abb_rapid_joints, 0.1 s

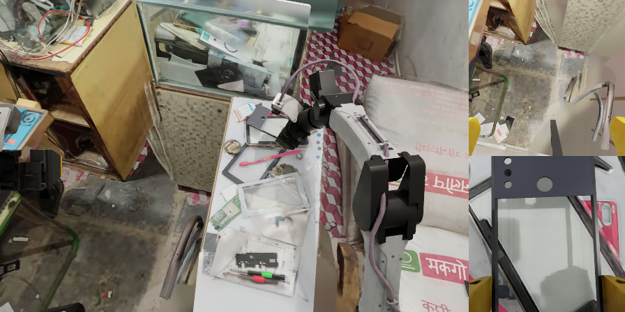R joints 9 136 112 -44 -21 -49, 527 -168 58, 28 41 -87, 87 -49 6, 75. L joints 13 76 99 -85 6 11, 269 352 332, 49 1 -87, 1 -100 0, 94. Camera 42 -14 839, 45 0 -89, 2 -100 2
T_ROB_R: MoveAbsJ [8.8,136.2,111.7,-44.3,-20.6,-49.0], vmax, fine, tool0;
T_ROB_R: g_MoveTo 74.6;
T_ROB_L: MoveAbsJ [12.6,75.6,98.8,-84.6,6.1,10.5], vmax, fine, tool0;
T_ROB_L: g_MoveTo 94.0;

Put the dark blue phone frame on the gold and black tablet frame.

T_ROB_R: MoveAbsJ [8.7,137.0,111.6,-43.9,-20.5,-48.2], vmax, fine, tool0;
T_ROB_R: g_MoveTo 70.1;
